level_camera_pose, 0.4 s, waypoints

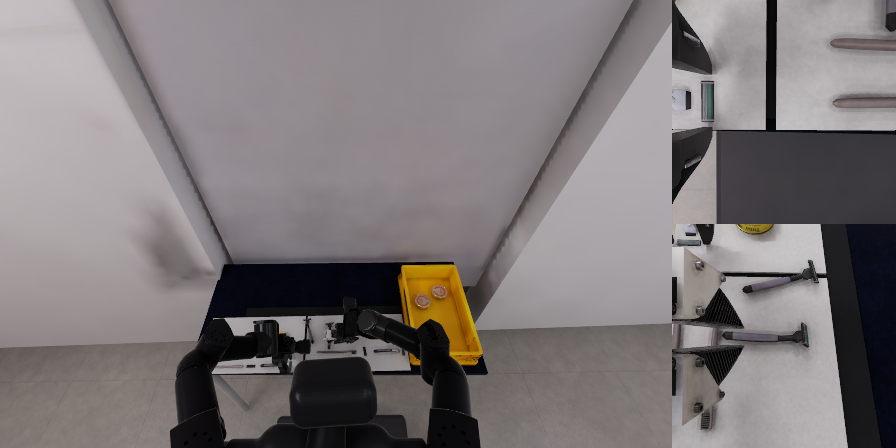R -63 1335 554, -30 93 21, 95 31 -1, 20. L -250 1383 468, 14 99 0, 1 0 -100, 48. Camera 1398, -3 73 69, 100 4 0
R484834389470593521595531499020 L437846367514599500501500400048

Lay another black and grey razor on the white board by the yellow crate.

L436835367514599500501500400050
